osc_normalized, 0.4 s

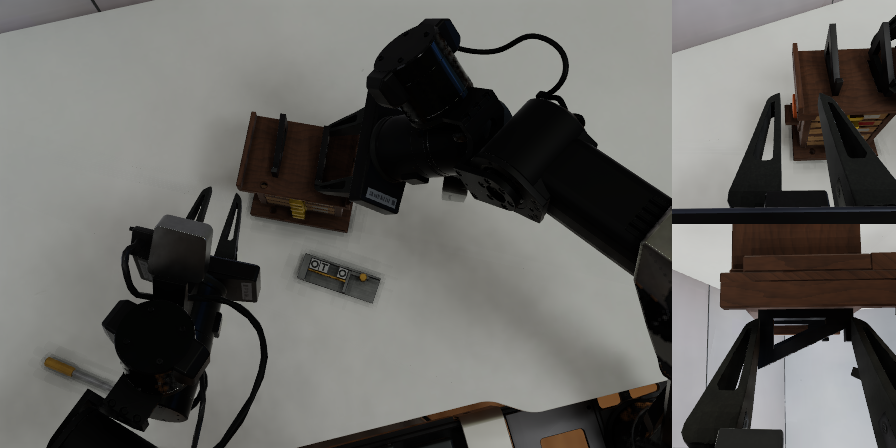R 361 -25 152, 27 62 -74, -92 40 1, 55. L 334 88 181, 86 -41 -32, -43 -90 -1, 26. Camera 160 20 839, 19 -5 -98, -24 -97 0

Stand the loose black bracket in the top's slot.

[0.000, 0.001, 0.006, 0.005, -0.012, 0.005, 0.70, 0.000, 0.000, 0.000, 0.000, 0.000, 0.000, 0.46]
